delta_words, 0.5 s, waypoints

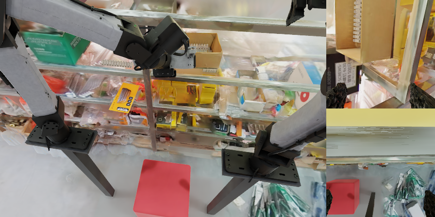R 374 230 466, 9 89 45, 99 -2 -17, 94. L 24 390 521, 30 60 74, 3 77 -63, 65. Camera 1243, 0 78 62, 100 0 0

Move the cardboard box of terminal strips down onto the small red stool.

L right 33 down 2 away 17 tipaway 2 cw 4 tipleft 1 close 1
